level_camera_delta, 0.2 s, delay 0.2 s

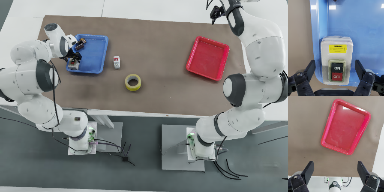R 435 756 713, 1 100 -3, 100 -1 -2, 88. L -488 1096 674, -2 100 -1, 100 2 -3, 84. Camera 1142, 1 94 35, 100 -2 0

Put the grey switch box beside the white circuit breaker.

R500500500500500500499 L502504500502499498456
